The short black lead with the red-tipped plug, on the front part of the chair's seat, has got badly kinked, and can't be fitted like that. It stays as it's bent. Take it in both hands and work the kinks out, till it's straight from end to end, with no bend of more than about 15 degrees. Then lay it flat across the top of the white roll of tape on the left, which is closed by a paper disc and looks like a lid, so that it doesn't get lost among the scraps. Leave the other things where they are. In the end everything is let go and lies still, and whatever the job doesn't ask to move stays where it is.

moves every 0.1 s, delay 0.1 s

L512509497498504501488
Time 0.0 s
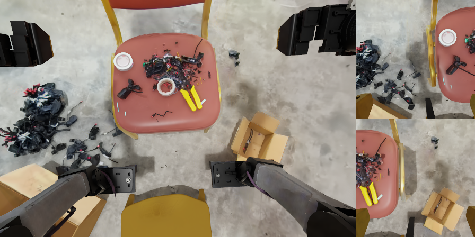C578 R565568308497585553600500507095 L424572302497590543600502504094

L524517493496508501488
L533523490495511502493
L533520489497511502487
L531518490499510503487
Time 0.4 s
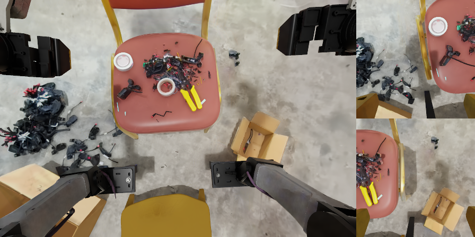C578 R565568308497585553600500507095 L434580300502593536600501490077

L530519492499509503493
L530521493499509503488
L529522494498509503488
L528522494498509502493
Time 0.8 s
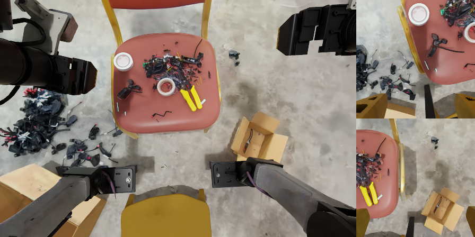C578 R565568308497585553600500507095 L446588297504595530597503476059

L528522495499509502487
L528524494499509502488
L528524494499509502494
L528525495499509502488
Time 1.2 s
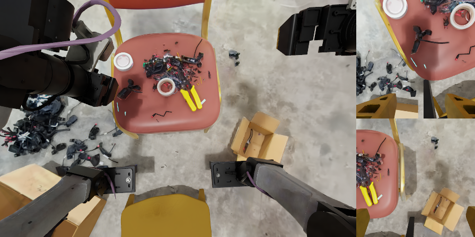C578 R565568308497585553600500507095 L457598294506597523593503462046

L527526496499509501488
L527528497498509501493
L526531498497509502487
L526534498497510502487
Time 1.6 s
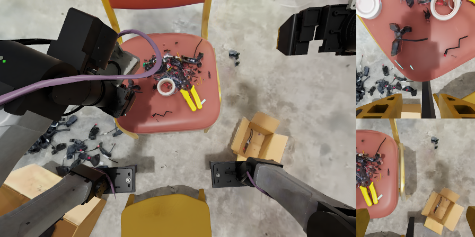C578 R565568308497585553600500507095 L467607292507598518587503451029

L525534498497510502493
L523536499497510501495
L522536500497511501495
L520536500497511501500
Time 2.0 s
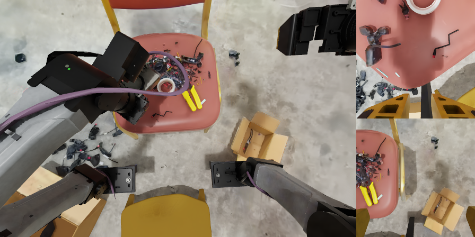C578 R565568308497585553600500507095 L474620290505599511581502441018

L515525501498509500500
L512521501499508499500
L509519501499507499500
L508521499498507499500
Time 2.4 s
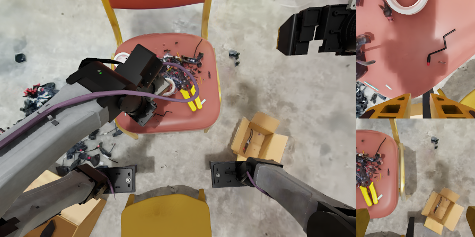C578 R565568308497585553600500507095 L478628290505599509576502435018

L507520499497507500500
L506516499498506499500
L505512499498505499500
L505511498498505499500
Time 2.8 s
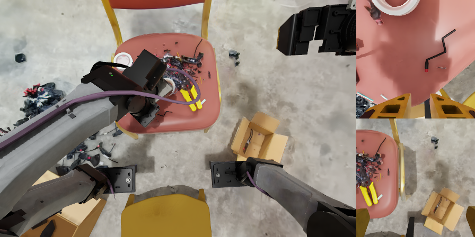C578 R565568308497585553600500507095 L479633290505600507572501431018

L504511497498505500500
L504512497497505500500
L503512496497504500500
L503508497498503500500
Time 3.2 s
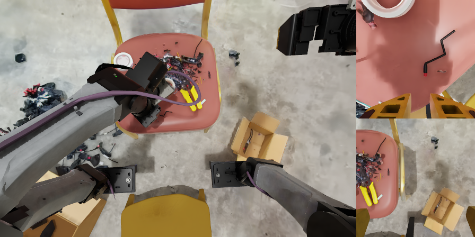C578 R565568308497585553600500507095 L480636290505600505570500429018

L502506496
L502503497
L501503496
L501503496
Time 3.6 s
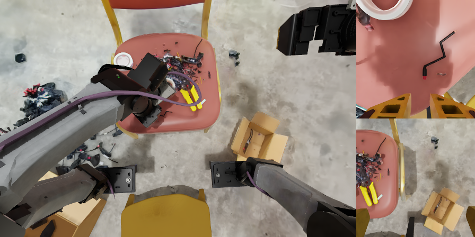C578 R565568308497585553600500507095 L481636290505600506570501428018

L500503496
L500503496
L500502497
L500501498
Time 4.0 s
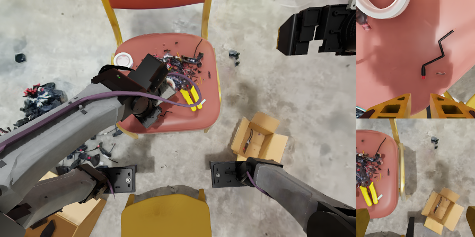C578 R565568308497585553600500507095 L481637290505600505569500428018

hold
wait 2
L502509501499499500500
L504517502499498500500
L506522503
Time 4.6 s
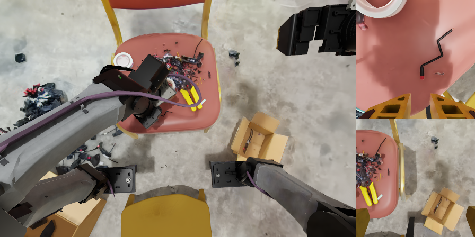C578 R565568308497585553600500507095 L481639289505600503569499427018

L506514503501497499500
L506510506503497498500
L505508507503497498500
L503509506502497499500
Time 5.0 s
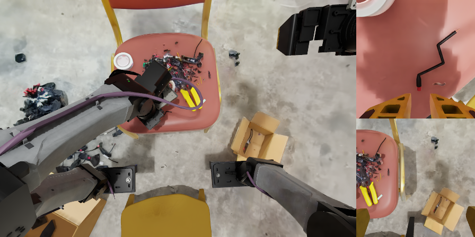C578 R565568308497585553600500507095 L482644289504600502569499428018

L502510505
L502509505
L502506504
L502505504
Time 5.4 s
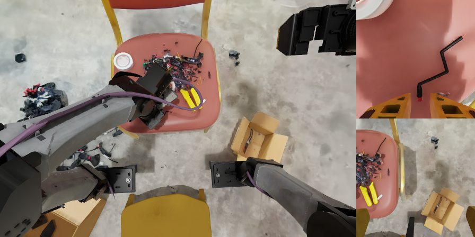C578 R565568308497585553600500507095 L482648290504600502569499428018

L502504504
L501504503
L500504501
L500502501
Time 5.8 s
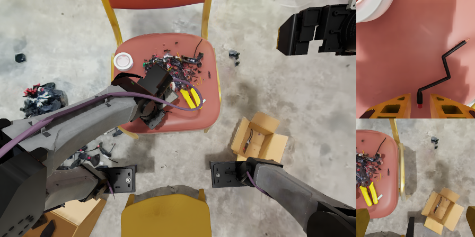C578 R565568308497585553600500507095 L483649290505600503569499428018

hold
L500500502
L500500502
hold
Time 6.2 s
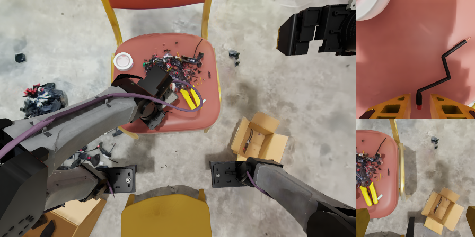C578 R565568308497585553600500507095 L483649290505600503569499428018

L500501502501499500495
L500501502501499500495
L500501502501499500492
L499501502501500500494
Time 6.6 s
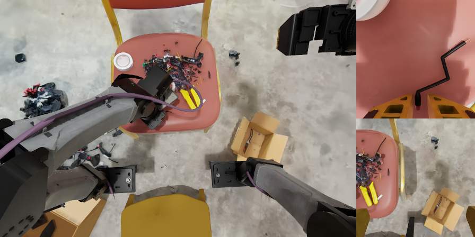C578 R565568308497585553600500507095 L483649290506600503570498429010

L499501501501500500495
L499501501501500500495
L498501501501500501495
L498501501
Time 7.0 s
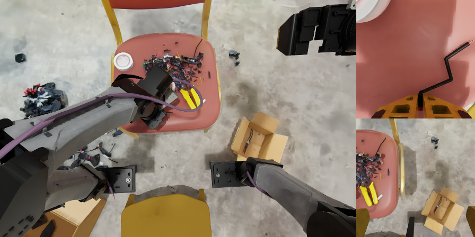C578 R565568308497585553600500507095 L483649290506600503570498429004

L498501501
L498501501501500501506
L498501501
L498501501
L498501501
L498501501
L498501501
L498501501
L498501501
L498501501
L498501501
L498501501
L498501501
L498501501
L498501501
R489508494503493502489 L498494501
R478517488506487504489 L498486501
R477515488507487504494 L498485501
R471511489511483505488 L500480500500502497500
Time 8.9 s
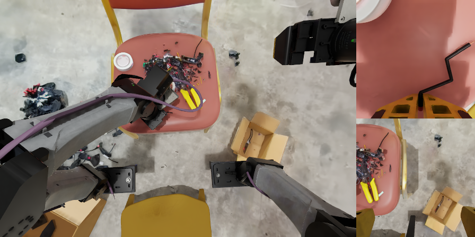C578 R561574303492585552599502512084 L483649289505600503570498429004

R467509494514480506489 L503475501500503492500
R471511496511483505494 L505476502501504491500
R468511495512481505488 L507475502500505489500
R466511495513479506488 L509475500499506488500
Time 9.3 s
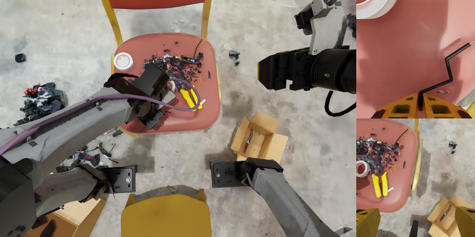C578 R554578299480580557596504527068 L482645290509599504569496428004

R471510495511482505494 L508478499498505489500
R469509493512481506489 L509475499499506488500
R466510493513480507489 L510473499499507487500
R470510493511482506494 L510474500499506488500
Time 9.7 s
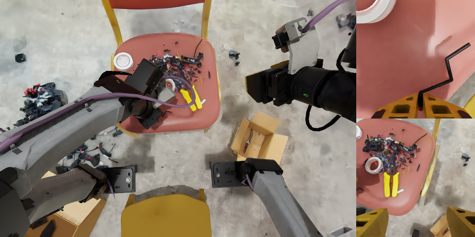C578 R546585295467574558590506543051 L483642289517599501566490426004

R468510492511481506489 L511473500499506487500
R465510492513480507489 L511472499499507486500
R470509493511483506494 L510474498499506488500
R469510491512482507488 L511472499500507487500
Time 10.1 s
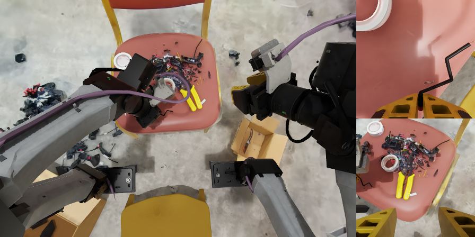C578 R537592290453568556581507559041 L484638289526597499563483424004

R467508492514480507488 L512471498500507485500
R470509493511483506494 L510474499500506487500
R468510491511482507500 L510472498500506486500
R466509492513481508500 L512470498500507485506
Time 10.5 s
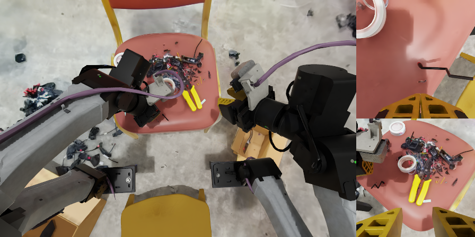C578 R530596286442561554570505571029 L485635289534594497558477422000

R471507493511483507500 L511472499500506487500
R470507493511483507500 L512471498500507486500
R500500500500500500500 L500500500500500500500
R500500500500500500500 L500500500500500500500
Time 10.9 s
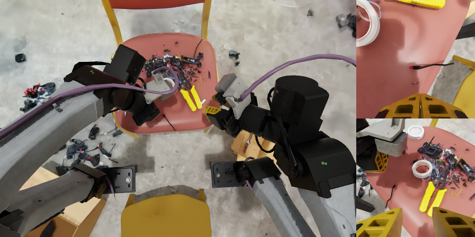C578 R523602283432555548559503581029 L487632289540591495554472421000

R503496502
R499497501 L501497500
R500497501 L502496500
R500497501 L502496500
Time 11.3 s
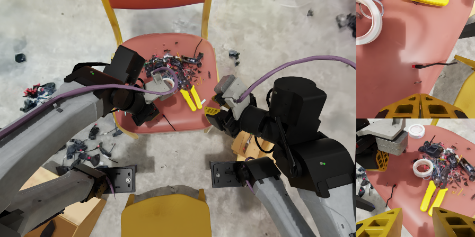C578 R524602283433556549561504579029 L486633289539592497555474421000

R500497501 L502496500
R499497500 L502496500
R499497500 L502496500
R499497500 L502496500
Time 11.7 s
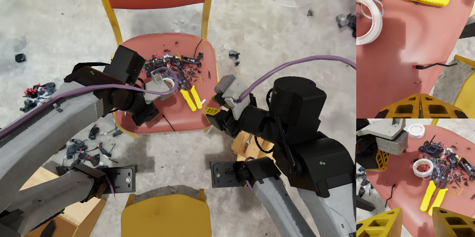C578 R524602283433556549561504579029 L486633289538592497555474421000

R500497501 L502496500
R500497501 L502497500
L502497500
L502497500
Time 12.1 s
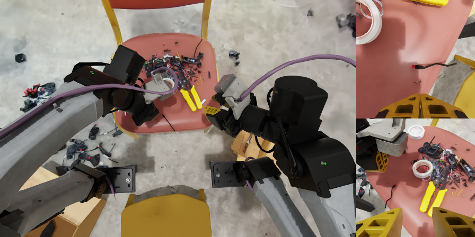C578 R524601284433556549561503579029 L486633289539592496555473421000

L502498500
hold
hold
hold
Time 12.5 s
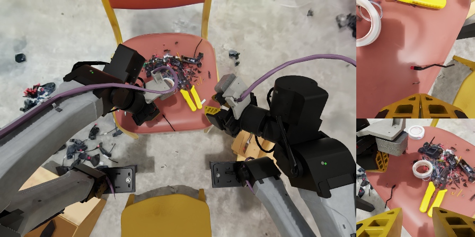C578 R524601283433556549561504579029 L486632289540592496555473421000

hold
L500504498502507502500
L501507496504514505500
L501511494505521507500
L500513493506524509500
L498514494508525510500
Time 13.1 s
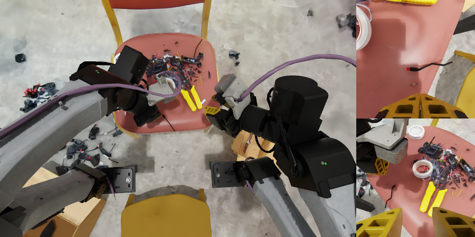C578 R524601283433556549561504579029 L489634287536593492543476413000

L497514495508526510500
L496514496509526510500
L496515497508526510500
L496515497509526511500
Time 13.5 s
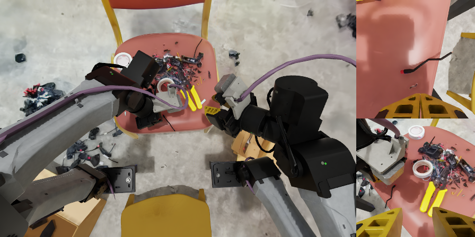C578 R524601283433556549561504579029 L491637284527596490522484404000

L496515497509526511500
L496514499509526510500
L496514500509526510500
L497515502509526510500
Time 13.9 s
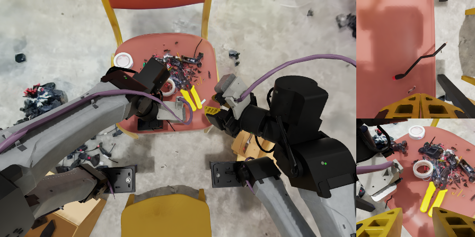C578 R524601283433556549561504579029 L492641282517598490499490400000

L498515503509527510500
L499513506508519508500
L500511508506512505500
L503508510505506503500
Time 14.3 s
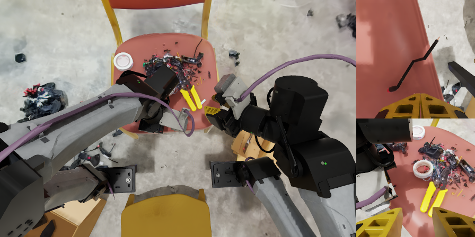C578 R524601283433556549561504579029 L494645280509599492479494402000

L506506512504504502500
L509504512503503502500
L510503512502502502500
L510502511502502502500
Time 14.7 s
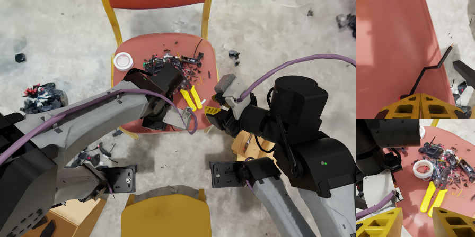C578 R524601283433556549561504579029 L497646284509599494477496403000

L509503510502501503500
L506503507501501503500
L504503506501501503500
L502503504501500503500
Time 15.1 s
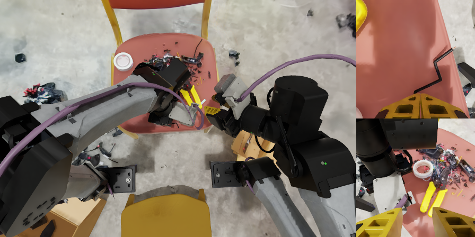C578 R524601283433556549561504579029 L501646287510599495475497403000

L501502503501500503500
L496497502501500503514
L492492503500500503509
L488488504500500503510
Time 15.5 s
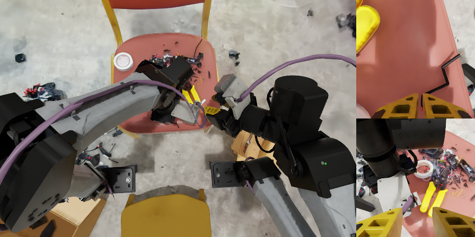C578 R524601283433556549561504579029 L502645288510599495475498403011

L486485503501500503500
L487488502501500503500
L490491500
L493493501
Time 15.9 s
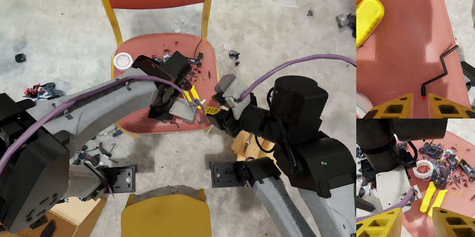C578 R524601283433556549561504579029 L500643288509599494476496403014

L494495502
L494495502
L495495502503501501500
L496495502
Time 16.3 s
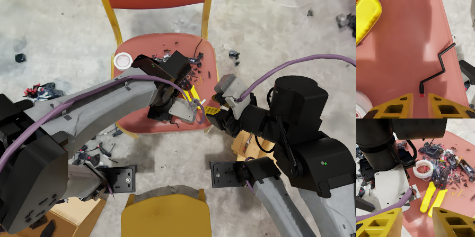C578 R524601283433556549561504579029 L500642288508599494475496403014

L497497502
L497500500
L498502499
L499502499
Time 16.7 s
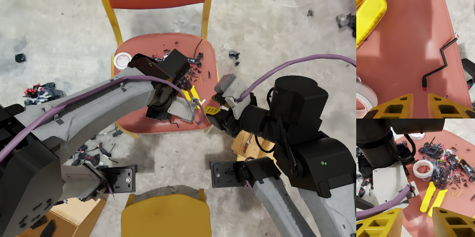C578 R524601283433556549561504579029 L499641289508600496475499403014

L499502498
L499502498
L499502498
L499502498
L499502498
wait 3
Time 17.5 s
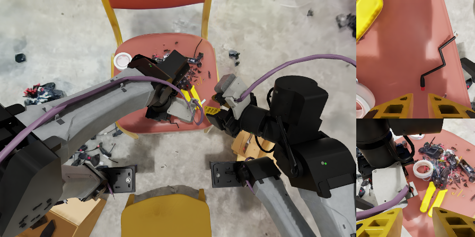C578 R524601283433556549561504579029 L499641288507600496475498403014

hold
L500503500500497500500
L498507500499494500500
L499511500499494500500
L501513501500495500500
L503513502500497500500
L503514502
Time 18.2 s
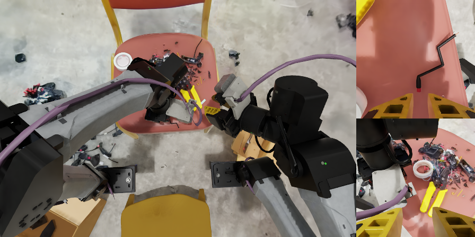C578 R524601283433556549561504579029 L498644288507600496478497402014

L504515501
L503514500
L502513500
L502512500
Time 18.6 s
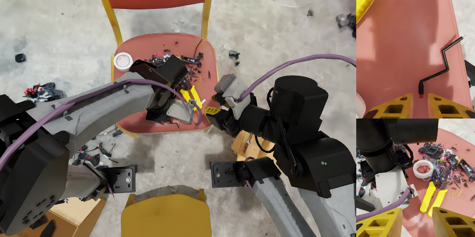C578 R524601283433556549561504579029 L498646289508600496479498402014

L501511499
L501511497
L500510497
L501509498
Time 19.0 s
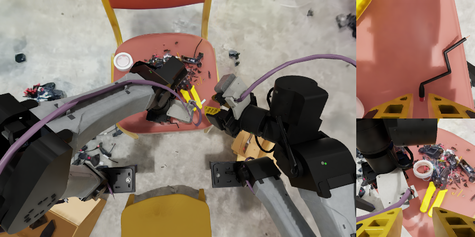C578 R524601283433556549561504579029 L498647288508600496479498402014

L501508499
L501507499
L501507499
L501507499
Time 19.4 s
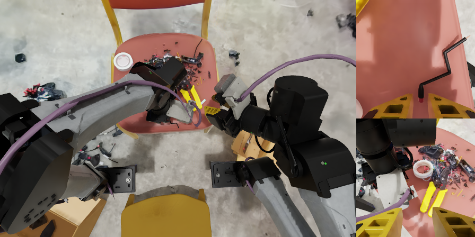C578 R524601283433556549561504579029 L498647288508600496480498402014

L501506499
L501504499
hold
hold
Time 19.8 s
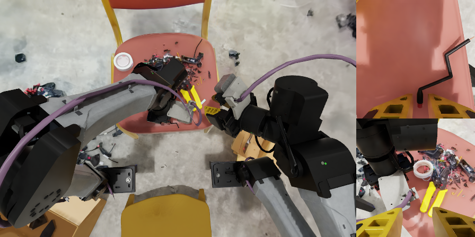C578 R524601283433556549561504579029 L498649288507600495480497402014

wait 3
L500502500
L500503500
L500503500500500500495
L500502500500500500495
L500502500500500500494
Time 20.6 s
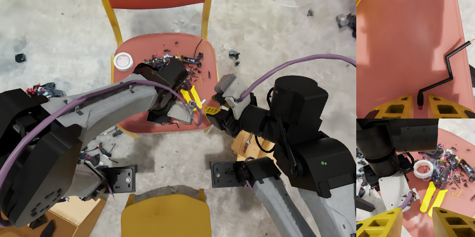C578 R524601283433556549561504579029 L498649288507600495480497402009

L499502500501500500495
L499502500501500500495
L499502500
L499502500
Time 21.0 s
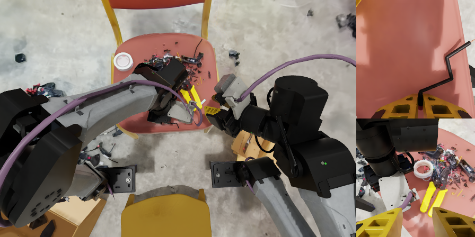C578 R524601283433556549561504579029 L498649288507600495480497402004

L499502500
L499502500500500500506
L499502500
L499502500
L499502500
L499502500
L499502500
L499502500
L499502500
L499502500
L499502500
L499502500
L499502500
L499502500
L499493500
L499484500
L499477499497493496500
L499470500495487491500
R495502497502498501500 L501462501493482487500
R489504494504495502500 L503459502492479484500
R485507492506493503500 L504459500490478482500
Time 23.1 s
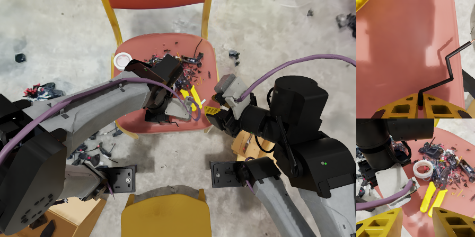C578 R523600283432555548559503581029 L496644289514599492494492400004

R483510492506493504500 L505460498489478482500
R483510495506493504500 L505460497489477481500
R483508498507494505500 L505460497489478481500
R483507501507495505500 L505461496489479482500
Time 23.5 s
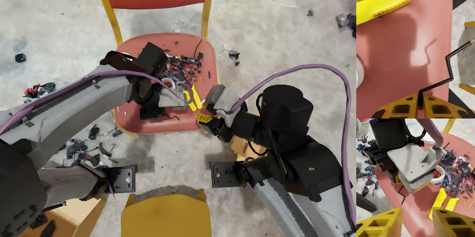C578 R517604279426551544551500586029 L494636290530595488515483403004

R485505502507496505500 L504465495490482484500
R487503503507497504500 L504469494491485486500
R492501505505499503500 L504475494493490489500
R494502505504499503500 L503478495494491490500
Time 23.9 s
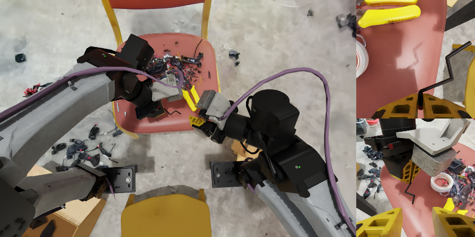C578 R513605278421545541545497589029 L493630290542590487529473408004

R495504506503499502500 L501480495495491490500
R493508504503498502500 L500478496495491490500
R492508503503498502500 L500477496496491490500
R491507502503497502500 L501477497496491490500
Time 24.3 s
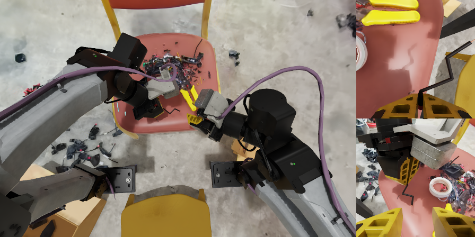C578 R512606280420543542544496590029 L492628290548587487535467412004

R493504502503498502500 L502480496497494491500
R496503502 L502483496498496493500
R498503501 L503486496498498494500
R499504500 L502487496499499495500
